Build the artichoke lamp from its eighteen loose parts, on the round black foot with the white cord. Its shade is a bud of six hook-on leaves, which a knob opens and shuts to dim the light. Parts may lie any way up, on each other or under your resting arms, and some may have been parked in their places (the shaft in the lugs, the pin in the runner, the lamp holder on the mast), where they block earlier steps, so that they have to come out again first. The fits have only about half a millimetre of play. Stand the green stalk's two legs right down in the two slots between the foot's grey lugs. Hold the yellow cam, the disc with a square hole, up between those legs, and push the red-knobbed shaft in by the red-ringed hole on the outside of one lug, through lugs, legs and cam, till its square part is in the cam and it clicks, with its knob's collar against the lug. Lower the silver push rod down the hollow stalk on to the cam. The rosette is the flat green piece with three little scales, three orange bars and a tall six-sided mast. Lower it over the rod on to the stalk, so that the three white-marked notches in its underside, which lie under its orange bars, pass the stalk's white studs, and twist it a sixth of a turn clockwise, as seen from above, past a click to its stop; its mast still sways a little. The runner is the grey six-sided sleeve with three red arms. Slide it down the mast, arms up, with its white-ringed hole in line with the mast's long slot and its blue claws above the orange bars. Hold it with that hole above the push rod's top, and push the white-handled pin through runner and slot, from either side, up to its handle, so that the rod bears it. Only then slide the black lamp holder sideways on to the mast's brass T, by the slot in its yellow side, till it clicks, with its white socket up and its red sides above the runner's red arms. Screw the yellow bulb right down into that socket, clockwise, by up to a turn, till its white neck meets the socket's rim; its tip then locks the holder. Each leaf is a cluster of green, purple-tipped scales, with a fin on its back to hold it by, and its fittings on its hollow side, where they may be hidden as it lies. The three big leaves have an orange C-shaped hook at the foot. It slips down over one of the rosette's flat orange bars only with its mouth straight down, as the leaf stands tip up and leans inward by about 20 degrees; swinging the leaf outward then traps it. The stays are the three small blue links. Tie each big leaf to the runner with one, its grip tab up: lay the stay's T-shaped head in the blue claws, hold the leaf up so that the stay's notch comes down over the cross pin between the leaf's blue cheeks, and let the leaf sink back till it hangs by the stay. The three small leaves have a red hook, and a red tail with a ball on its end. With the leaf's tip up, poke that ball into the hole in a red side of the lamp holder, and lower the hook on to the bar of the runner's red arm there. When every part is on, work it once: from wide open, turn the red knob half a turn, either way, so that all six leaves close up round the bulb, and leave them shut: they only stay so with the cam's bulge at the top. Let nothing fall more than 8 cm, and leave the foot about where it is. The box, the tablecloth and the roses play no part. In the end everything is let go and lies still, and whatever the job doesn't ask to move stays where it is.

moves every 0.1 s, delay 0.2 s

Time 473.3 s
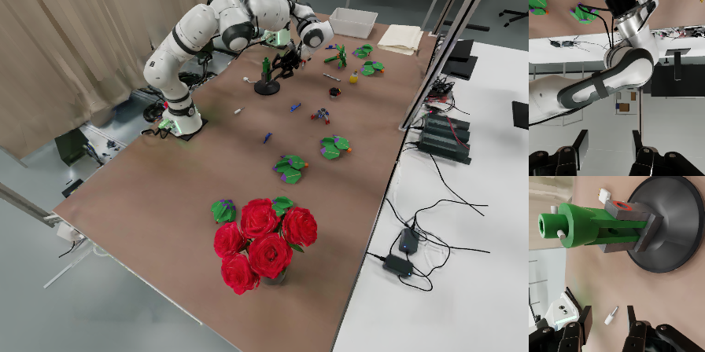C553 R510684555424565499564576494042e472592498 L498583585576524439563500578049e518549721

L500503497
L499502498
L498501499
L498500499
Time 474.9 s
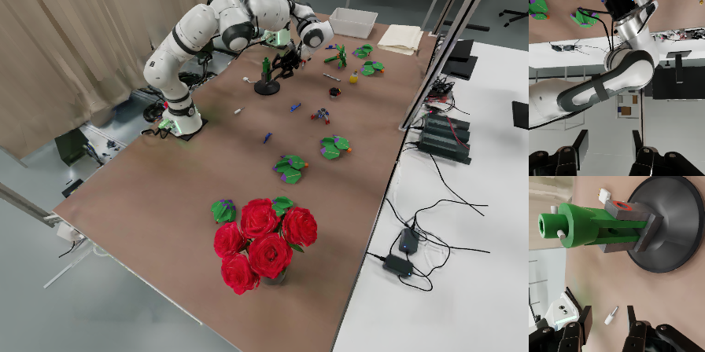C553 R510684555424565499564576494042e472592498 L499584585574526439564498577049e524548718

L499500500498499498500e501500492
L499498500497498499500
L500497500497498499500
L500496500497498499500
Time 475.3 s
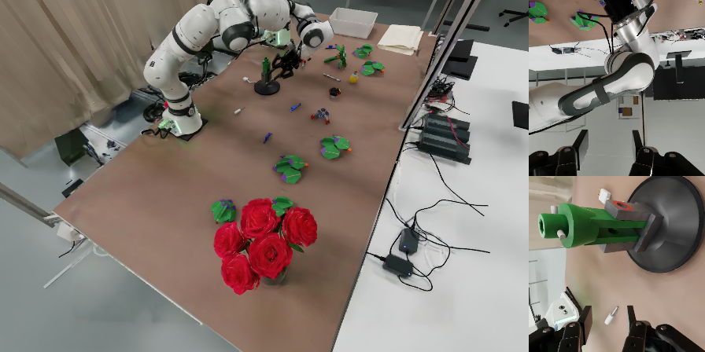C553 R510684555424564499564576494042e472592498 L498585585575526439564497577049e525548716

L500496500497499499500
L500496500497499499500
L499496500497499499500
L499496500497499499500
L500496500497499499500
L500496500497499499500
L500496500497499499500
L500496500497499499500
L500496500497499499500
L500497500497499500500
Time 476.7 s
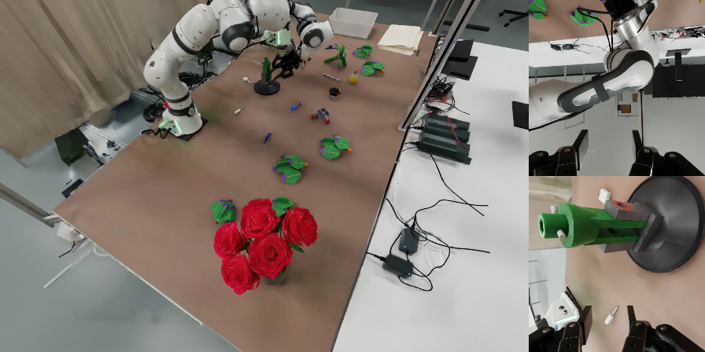C553 R510684555424564499564576494042e472592498 L498584585575525439564498577049e525548716

hold
hold
hold
L507499497501500498500
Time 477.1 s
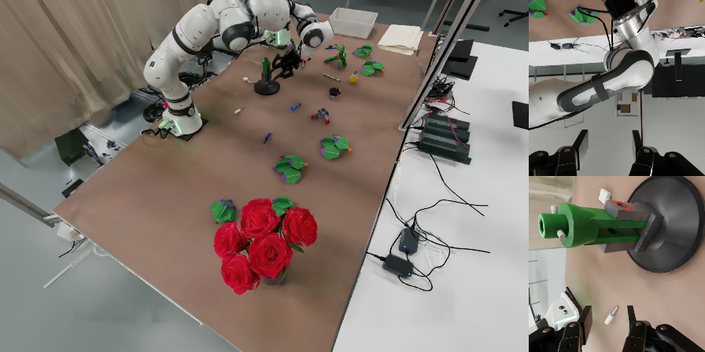C553 R510684555424564499564576494042e472592498 L498584585575524439563499577049e525548716

L514498495501501497500
L532497491503504495500
L548498488505507492500
L568503490509511490500
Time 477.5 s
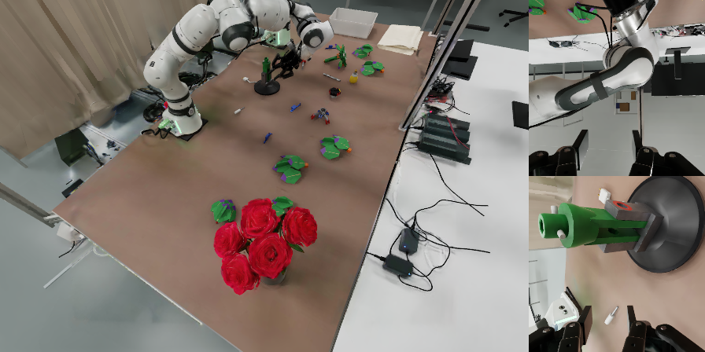C553 R510684555424564499564576494042e472592498 L501583583576522439563498578049e526548716

L584507496511513489500
L591518509514516489500
L590528520517517489500
L578543533519520491500
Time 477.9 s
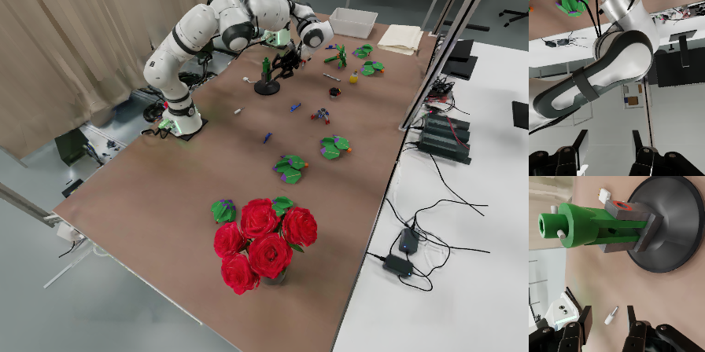C553 R510684555424564499564576494042e472592498 L522585575572520434569485571049e533548723

L566555542520522493500
L545566551520524496500
L530572557519525498500
L507573561517527500500
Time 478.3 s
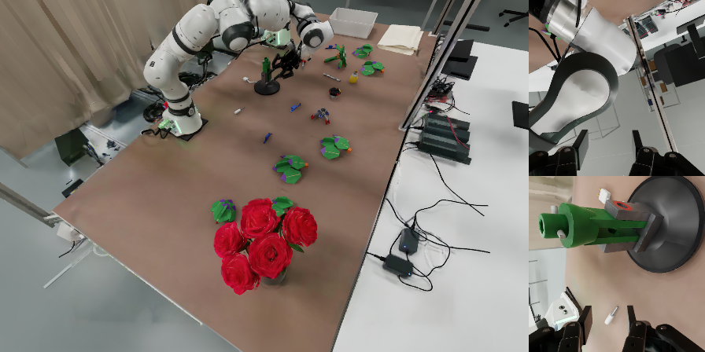C553 R510684555424564499564576494042e472592498 L546601581560529426579467552049e543550739

L491572562515529501500
L471568557513530503500
L458565551512530505500
L448562538513528507500
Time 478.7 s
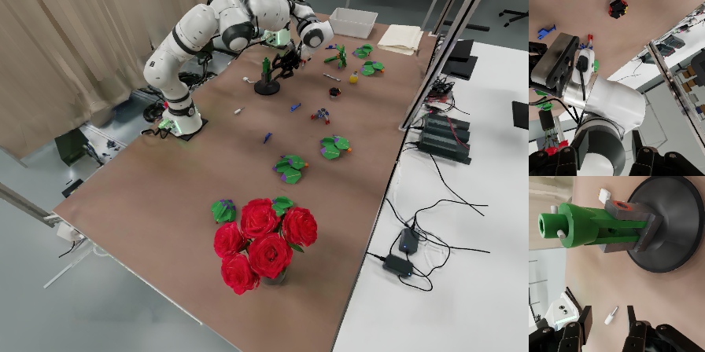C553 R510684555424564499564576494042e472592498 L547626595537544418590462521049e551555751

L443562527514527508500
L443564517516525508523
L444571511519523507523
L451578514523520506521e491475417
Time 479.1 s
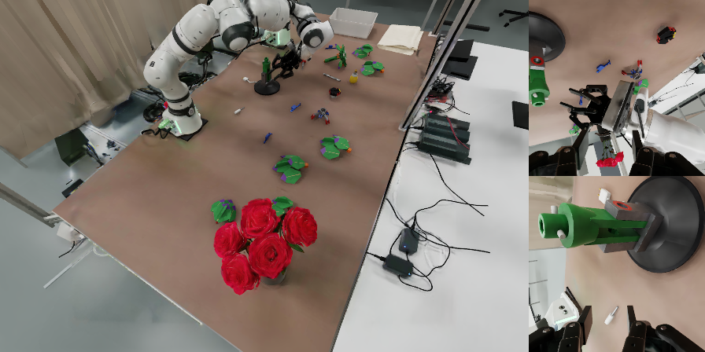C553 R510684555424564499564576494042e472592498 L529648607506559420594470485057e556556748

L457581516525519505508
L470581524528518503500
L479581531530517501500
L494575539531515498500
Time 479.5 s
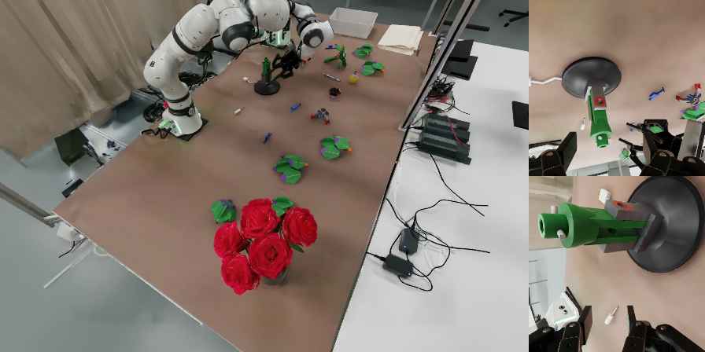C553 R510684555424564499564576494042e472592498 L517670614490575435591480463072e555552731

L504570545532513495500
L514558547531511493500
L519550548530508492500
L521537542527506492500
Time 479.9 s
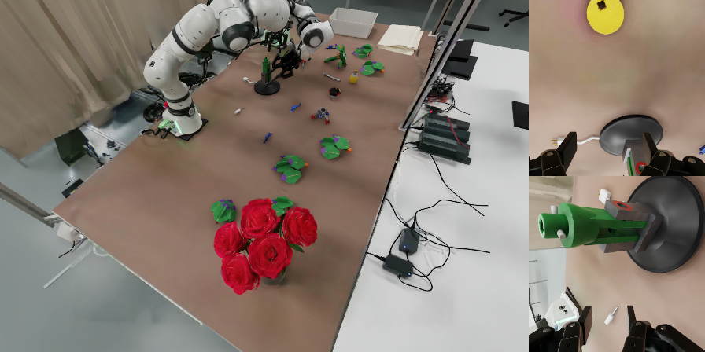C553 R510684555424564499564576494042e472592498 L518692628486592463583491446072e542550708

L523527538524504492500
L523515532520503492500
L520508527516502493500
L514502520512501495500
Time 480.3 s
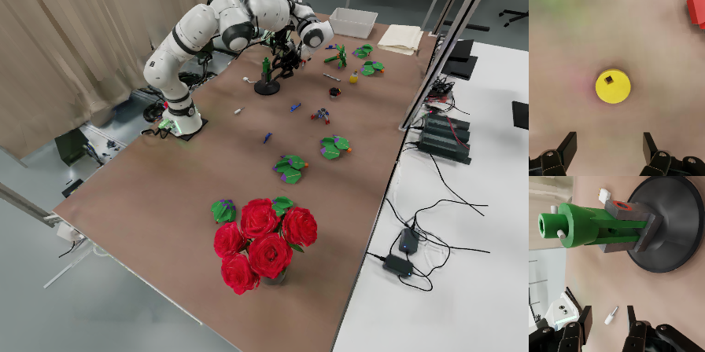C553 R510684555424564499564576494042e472592498 L527704641496599490579497439072e528554692

L510499515510500497500
L505497510507499499500e485505494
L502496507505499500500e489503497
L498496505503499501500
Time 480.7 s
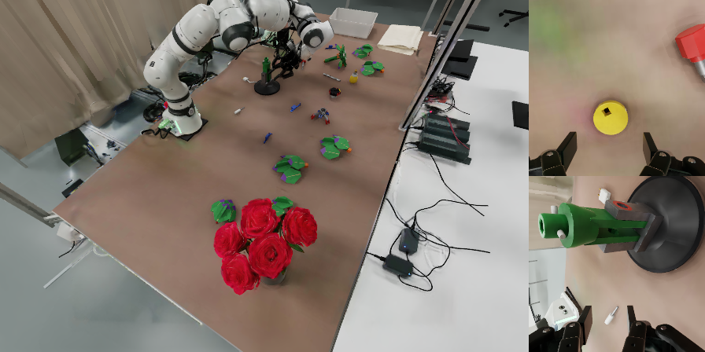C553 R510684555424564499564576494042e472592498 L531705645501600497578498438072e523556688

L493497504
L491497503502500503500
L492497503502499503500
L492497503502499503500
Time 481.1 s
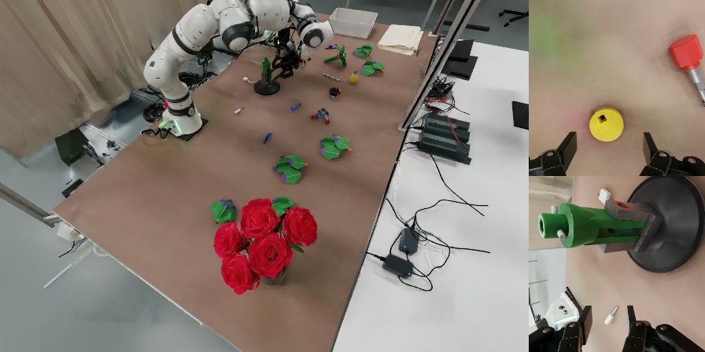C553 R510684555424564499564576494042e472592498 L532704645503600498578497437072e521556687

L493497503502499503500
L492497503502499503500
L492497504502499503500
L492497504502499503500
L492498504502499503500
L492498504502499503500
L493498504502499503500
L493498504502499503500
L492498504502499503500
L493498504502499503500
L493498504502499503500
L492498504502499503500
L493498504502499503500
L493498504502499503500
L493498504502499503500
L493498504502499503500
L493498504502499503500
L494498503502499503500
L496498502
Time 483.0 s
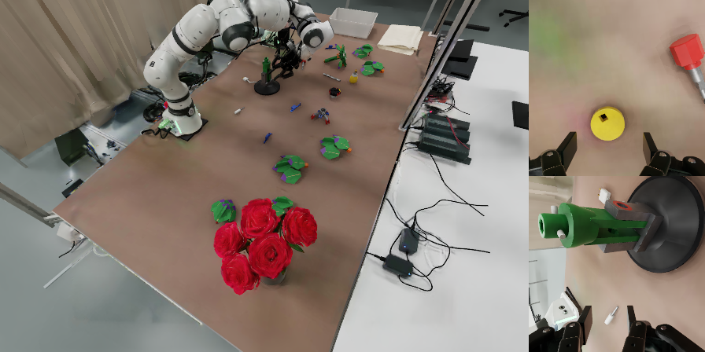C553 R510684555424564499564576494042e472592498 L531704646502600499578498438072e521556687

hold
hold
hold
hold
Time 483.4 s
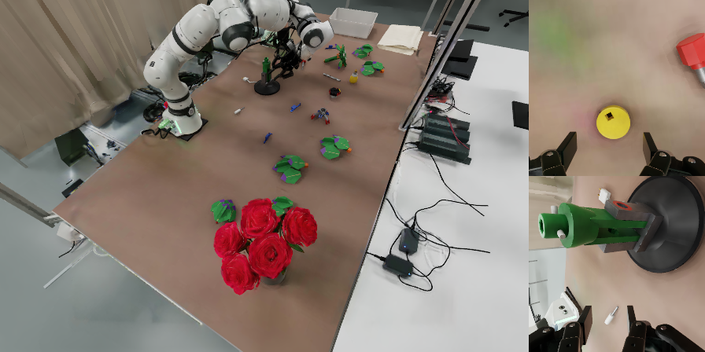C553 R510684555424564499564576494042e472592498 L530704646500600500578500438072e521556687

L501508499
L501517499499500500500
L502524500
L502527501
L501524503
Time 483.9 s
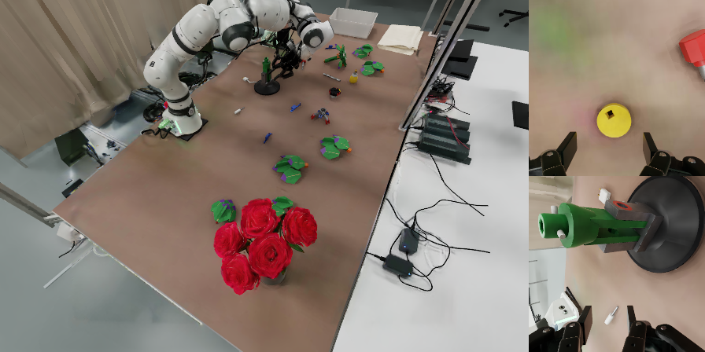C553 R510684555424564499564576493042e472592498 L530706645499600499579500438072e521557685

L500521504
L498518504
L498515503
L498510503
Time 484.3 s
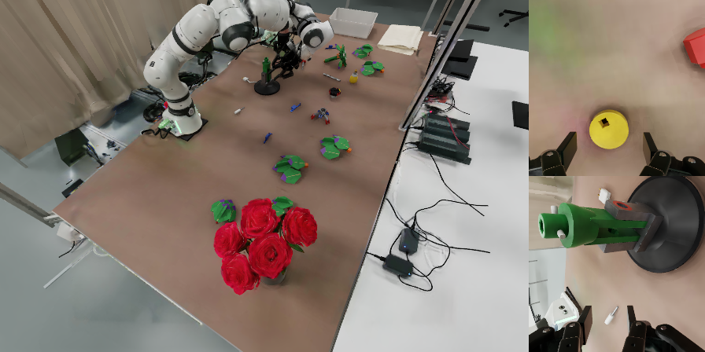C553 R510684555424564499564576493042e472592498 L531712645500600500579500438072e521560680

L498509503
L497510502
L497511502
L498512503
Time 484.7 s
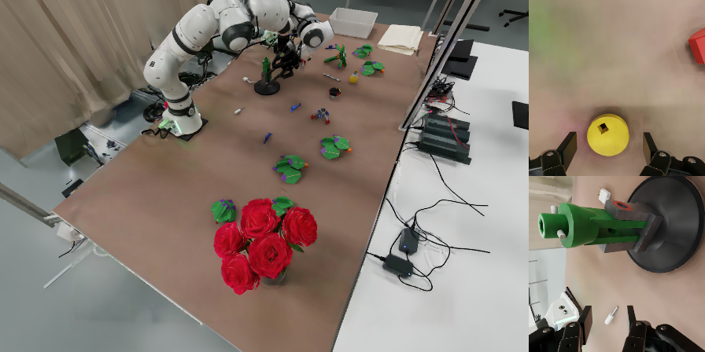C553 R510684555424564499564576493042e472592498 L531715645500600500579500438072e521561678

L498509504
L498507504
L498504504
L497503503
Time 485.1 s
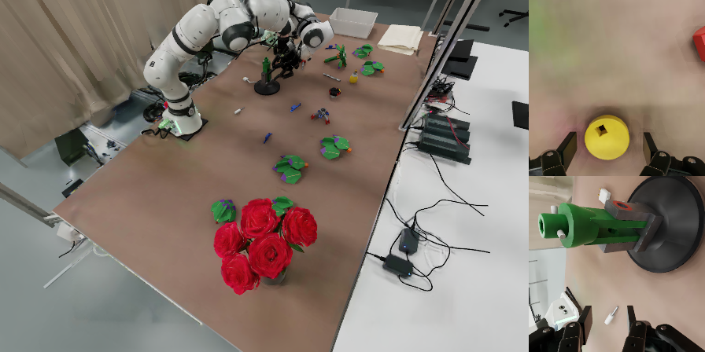C553 R510684555424564499564576493042e472592498 L531717645500600500579500438072e521562677

L497503503
L497503503
L497503503
L497502503
L497502503
L498502503
L498501503
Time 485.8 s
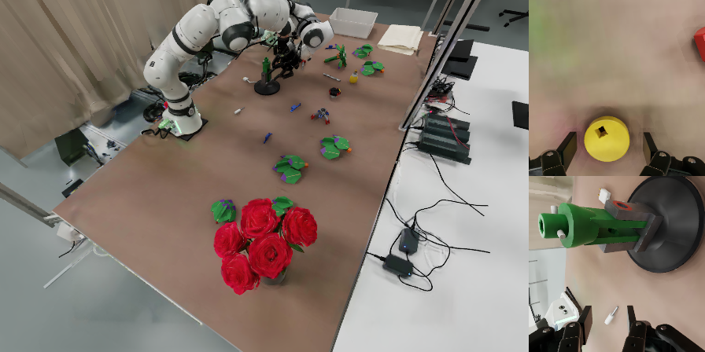C553 R510684555424564499564576493042e472592498 L531717645500600500578500438072e521562676

L498501503
L498501504
L498501504
L498501504
L498501503
L498501503
L498501503
L498500503
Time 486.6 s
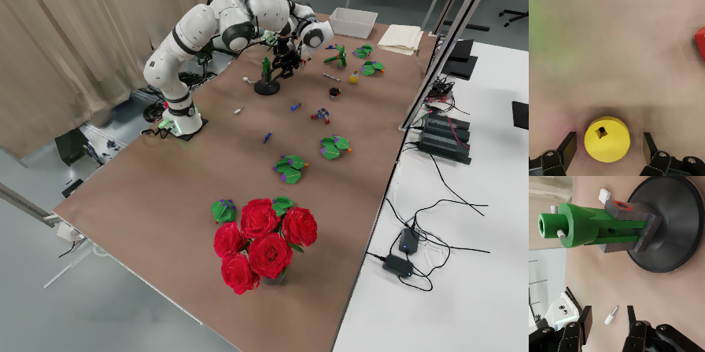C553 R510684555424565499564576493042e472592498 L531718645501600500578500438072e521562676

L498500502
L498499502
L498499502
L498499502
L498499502
L498499502
L498499501
L498499500
L498498499
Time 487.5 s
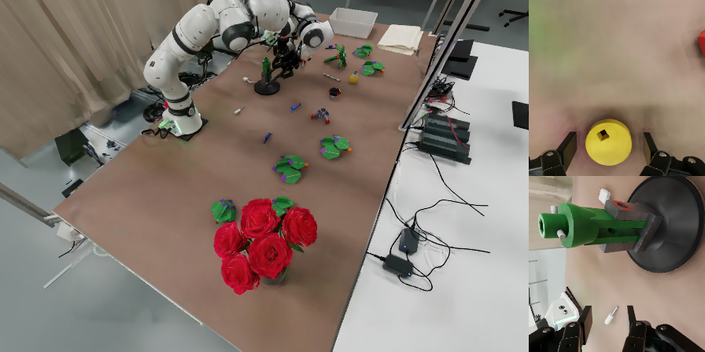C553 R510684555424565499564576493042e472592498 L531718646501600500578499438072e522562676

L498497499
L499497499
L499497499
L499497499
L499497499
L498497499
L498497499
L498497499
L498497499
L499498499
L499498499
L499498499
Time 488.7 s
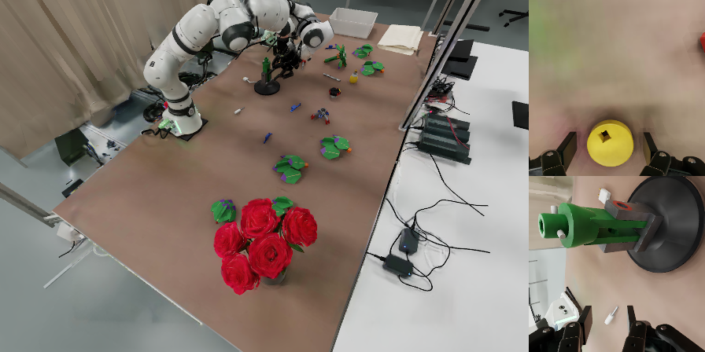C553 R510684555424565499564576493042e472592498 L531718646501600500578499438072e522562677

L499498499
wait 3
L499499500499500501460
L500499500499500501460
L500500500499500501460
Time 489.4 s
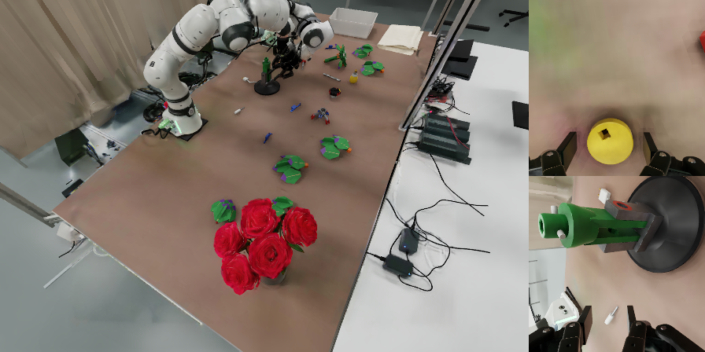C553 R510684555424565499564576493042e472592498 L530718646500600499579499438062e522562677

L500500500500500500460
L500500500500500500460
L500500500500501500460
L500500500500501500460
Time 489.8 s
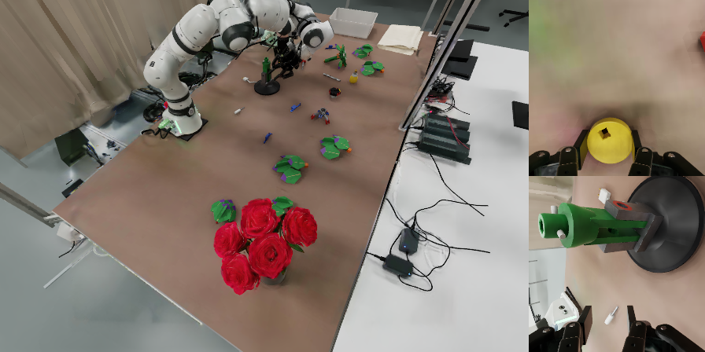C553 R510684555424565499564576493042e472592498 L531717646500600499579499438048e523561677

hold
hold
hold
hold
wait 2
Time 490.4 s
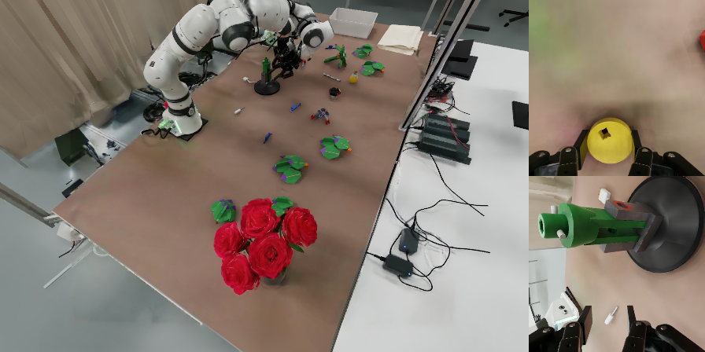C553 R510684555424565499564576493042e472592498 L531717646500600499578499438048e523561678

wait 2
R503497501500502500500 L500495500
R506493501499503499500 L500491500
R510487501499506498500 L500484501
R513481501499508498500 L500479502
R518471502500510497500 L499476484496497499490
R520463502500513496500 L498476464492495499490
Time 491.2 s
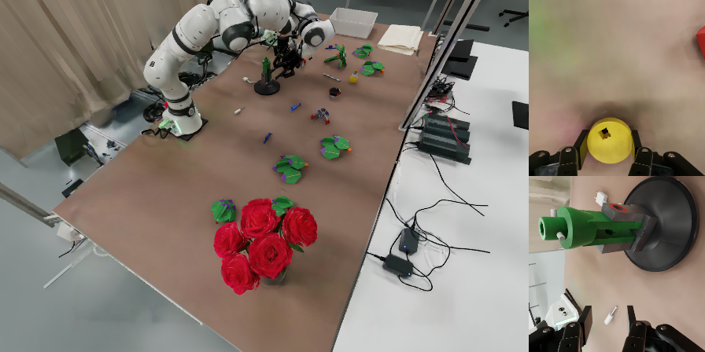C553 R513682555425566501566575490042e472592497 L531715645499600498578499437048e523560679

R523452504502515495500 L498476439486493499490
R524444505502517495500 L501476418481491499490
R524438505503517494500 L504475407478489498490
R523436506503517494500 L505474403478487499490
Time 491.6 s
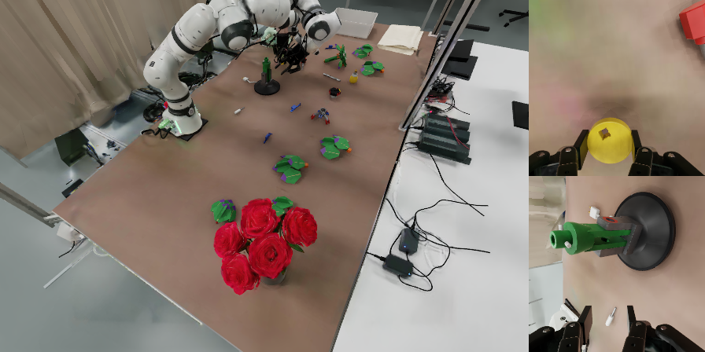C553 R523671556431571510569570479042e471589496 L529708629500598482582490444048e524558683

R521435506504516494500 L507471405478486499490
R519435507505515494500 L508469406479486499490
R516436507506514494500 L510464409480485500490
R515436507506514494500 L511461411480485500490
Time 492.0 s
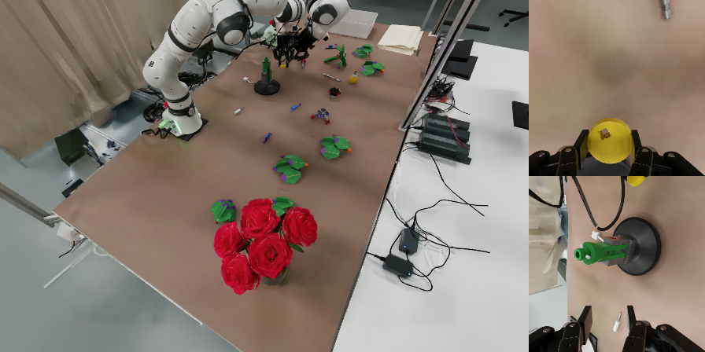C553 R530656556438576520570565471042e468585495 L532700604505592462588478457048e525557684

R513435507507513493500 L513457413480485500490
R512435508507513493500 L516454416480484500490
R511435508507512493494 L520451420481484500490
R510435508507512493494 L522448423482483500490
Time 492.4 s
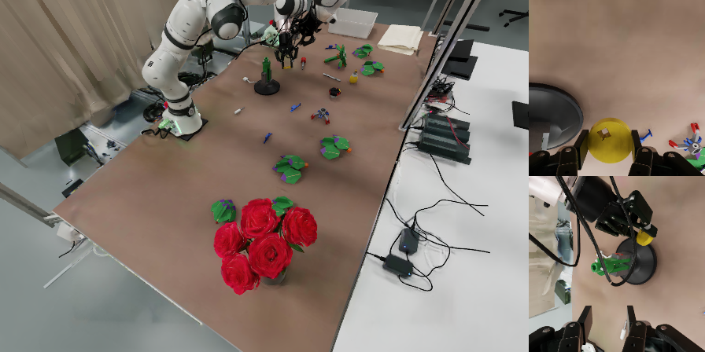C553 R536638558447579531571561465042e464579494 L537686579512582444593470478048e525557684

R509437508508511493495 L520444426482482499490
R507439508508510493500 L517442428482481499490
R505442507508509493500 L509439434482480498490e440519491
R502459507507507495500 L498454449486486497490e448517493
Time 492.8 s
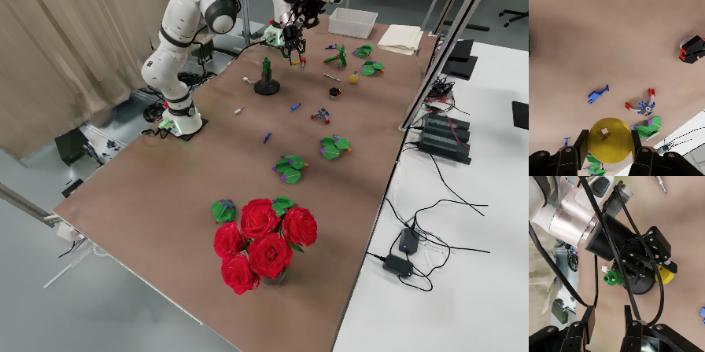C553 R540620559456581539572558462036e460575493 L547668560524570433596472504048e521558685

R501461507507507496500 L496446453485484496490
R501463507507507496500 L492431464483477498490
R501459508507507496500 L486416475481472500490
R499458507507506495500 L474413500483469503490
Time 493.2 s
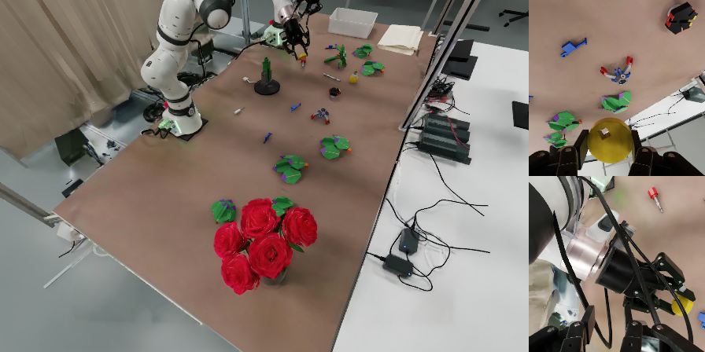C553 R541609559463581545573556460036e457571492 L552652546540559430592475531048e513558687

R498458508507506495500 L464412518484469507490e538472549
R496468509506505496500 L460422533488472509490e566473543
R495477509505505497500 L460432540490475511490
R495489510504504498500 L464446540492481512490
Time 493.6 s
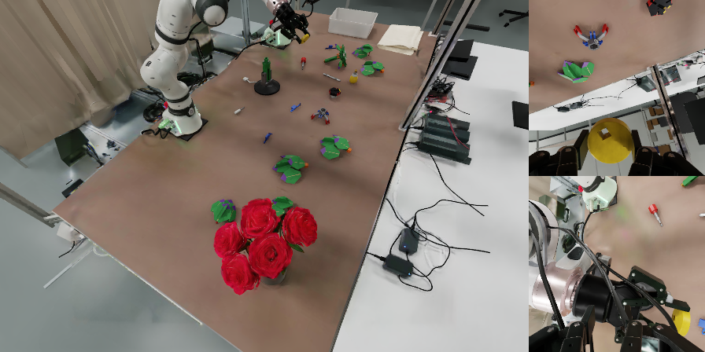C553 R542598560469581550574554460036e455569492 L549629550566548442572481566048e517554696

R494498510503503499500 L467453535493485511490
R493503509503503500500 L471459525492490509490
R493504508503503500500 L474460517491492506490
R493501506503502500500 L476464508490494504490e505499507
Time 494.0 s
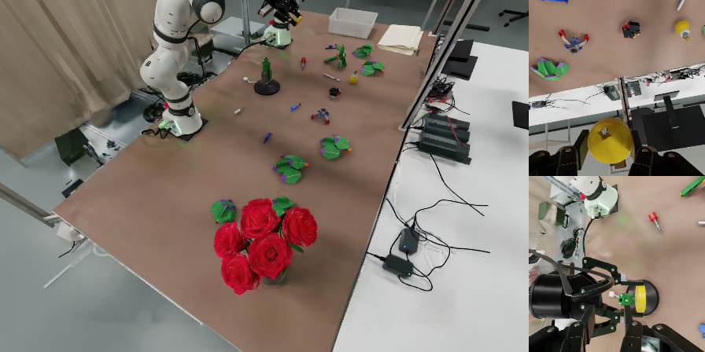C553 R542597562470581551574553459036e453567492 L543621567573555459557485581048e535550702

R494499504502502500500 L477466504490495502490e494498507
R494496503502502499500 L480470497490497501490
R495496503502502499500 L483474492491498500490
R495496503503502499500 L484477489491499500490
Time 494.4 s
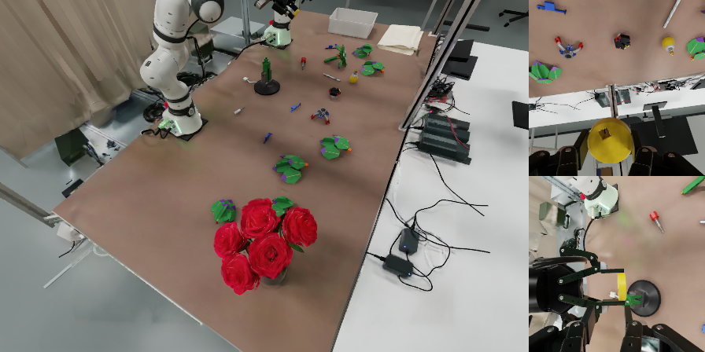C553 R541598563470580551574554459036e453567492 L541617573573557463553487584048e542550704

R495496503503502499500 L485478487491499500490
R495496503503502499500 L485478487491500500490
R495496503502502499500 L485478487491500500490
R495496503502502499500 L484478487491500500490
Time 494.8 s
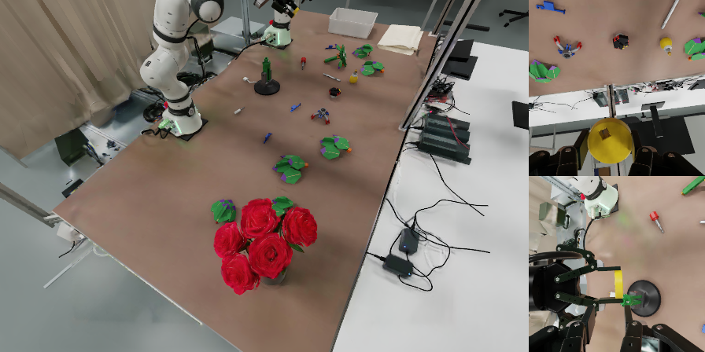C553 R541598563470580552574554459036e452567491 L541617574573557463552487584048e542550704

R494498502 L484478487491500500490
R494500502 L484478487491500500490
R495501503 L484478487491500500490
R495502503 L484478487491500500490
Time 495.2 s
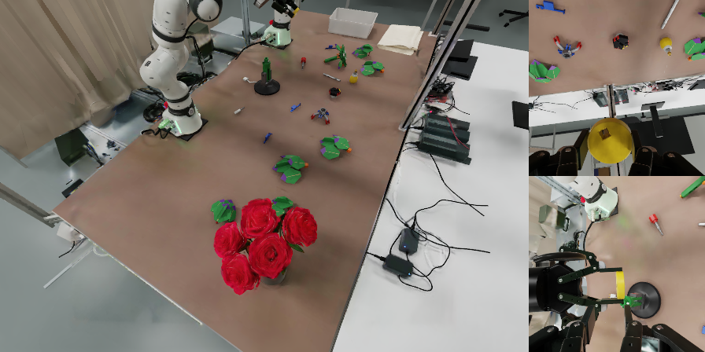C553 R541597563472580552574553458036e451566491 L540616574573557463552488584048e542550704

R496502503 L486480488492500499490
R496502503 L491485490494500498490
R496501503 L497491492497500497490
R496501503 L500495494498500497490
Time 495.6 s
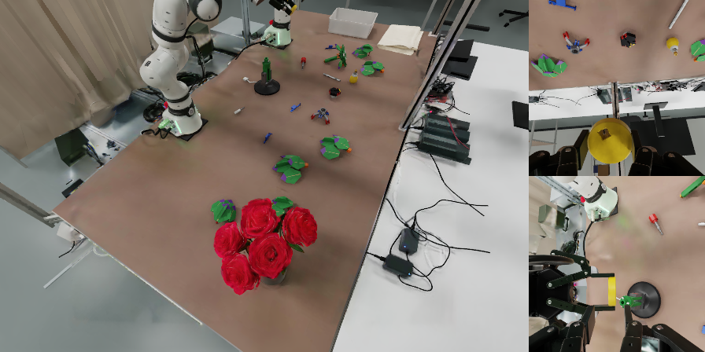C553 R541597563472580552574553458036e451566491 L537613572572556460552494585048e541550704

R496501503 L500496494498500497490
R496501503 L500496494498500497490
R496501503 L500496495498500497490
R496501501 L500496495498500497490
